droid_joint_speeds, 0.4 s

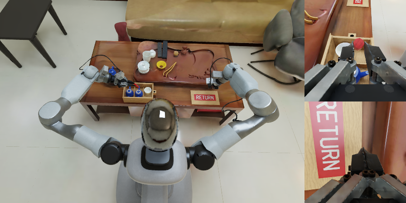R joints -105 -43 50 77 48 3 -54, 562 -391 70, 20 17 -96, 98 1 20, 0. L joints 125 25 -86 -86 -75 0 65, 494 167 184, 7 -87 -49, -100 -8 0, 14. Camera -157 22 1176, 47 1 -88, 4 -100 1

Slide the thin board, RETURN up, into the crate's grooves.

[0.00, 0.00, 0.00, 0.00, 0.00, 0.00, 0.00, 1.00, 0.00, -0.02, 0.00, 0.00, -0.01, -0.01, 0.00, 0.91]
